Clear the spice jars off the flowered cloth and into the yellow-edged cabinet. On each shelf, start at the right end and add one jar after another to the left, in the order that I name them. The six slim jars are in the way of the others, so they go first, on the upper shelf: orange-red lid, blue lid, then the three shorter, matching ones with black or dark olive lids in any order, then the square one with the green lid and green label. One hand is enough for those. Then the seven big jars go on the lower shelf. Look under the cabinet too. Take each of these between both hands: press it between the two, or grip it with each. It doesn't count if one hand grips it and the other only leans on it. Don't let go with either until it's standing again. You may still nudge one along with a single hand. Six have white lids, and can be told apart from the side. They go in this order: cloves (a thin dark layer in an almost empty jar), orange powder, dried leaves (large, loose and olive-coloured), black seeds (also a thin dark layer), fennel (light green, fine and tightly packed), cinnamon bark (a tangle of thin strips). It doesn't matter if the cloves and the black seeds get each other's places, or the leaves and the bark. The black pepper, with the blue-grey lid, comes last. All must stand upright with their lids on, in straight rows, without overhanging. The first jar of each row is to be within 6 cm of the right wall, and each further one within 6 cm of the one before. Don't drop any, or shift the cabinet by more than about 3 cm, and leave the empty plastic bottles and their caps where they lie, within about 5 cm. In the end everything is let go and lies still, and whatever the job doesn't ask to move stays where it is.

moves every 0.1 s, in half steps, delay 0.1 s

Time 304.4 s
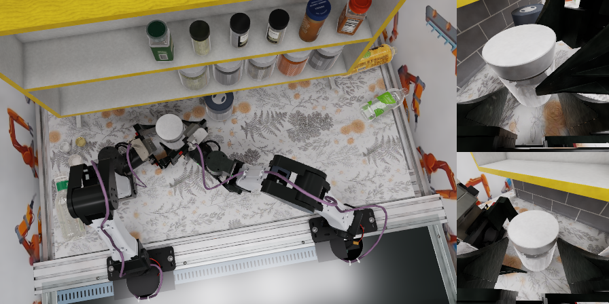C578 R460762322423497564564508576091 L459775322581506558557514419094

R506498501
R506498501
R506498501501500502475 L500500500500500500473
R506498501501500502475 L500500500500500500473
R504498499501500502484 L500500500499500498483
R504498499501500502485 L500500500500500500484
R504498499501500502485 L500500500500500500484
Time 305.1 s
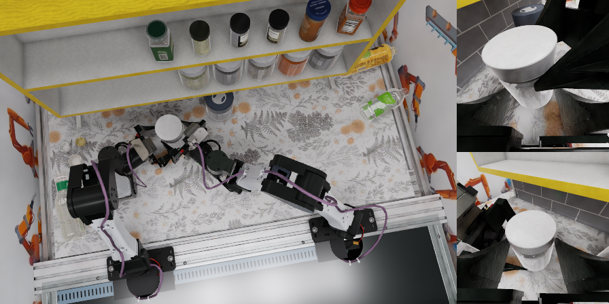C578 R460762323424497564564508576082 L459775322581506558557514419084

R504498499
hold
hold
hold
hold
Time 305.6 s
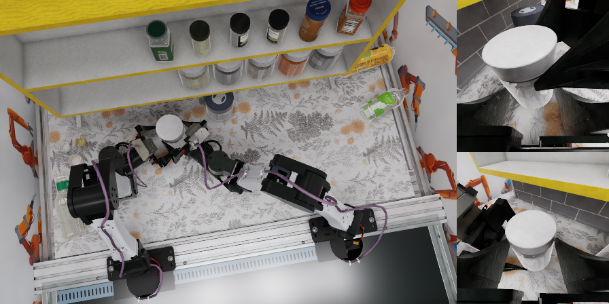C578 R461762323424497565564509576082 L459775322581505558557515419084

hold
R500482497 L502482499
R500464497 L502464499
R501438479 L499438480
R498414460 L497414461502500499490
R496412439504500502490 L494414435505498496490
R491428420507500502490 L490430418506500495490
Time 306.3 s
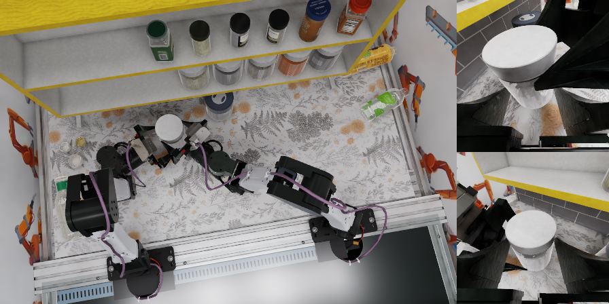C578 R461755320423496564563510577082 L459769319581506559557515419084

R491450422 L490452418505500493490
R482426450508502506490 L480428447508500491490
R474394478512500511490 L470396476512500490490
R468364505516500516490 L463364502517500489490
R466352518518500516490 L460352517517498489490
